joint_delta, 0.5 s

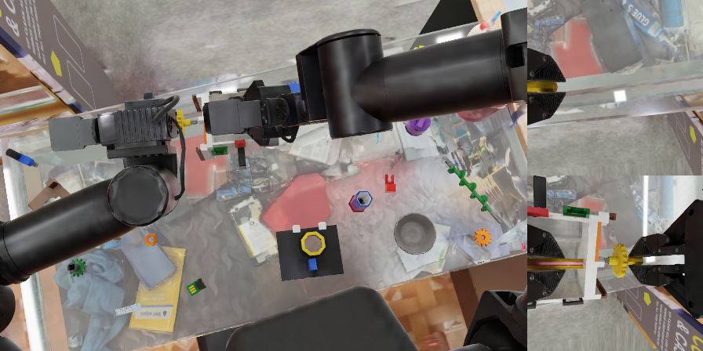R joints 52 -156 -43 -116 -89 22 -4, 460 8 78, 34 41 -85, 94 -13 32, 12. L joints -72 41 -83 -123 148 -72 85, 476 132 69, 30 -4 -95, 94 -14 31, 11. Camera 167 23 961, 20 -5 -98, -24 -97 0

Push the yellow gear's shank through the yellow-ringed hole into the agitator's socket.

R500500500500500500500488 L494484495505497481497489
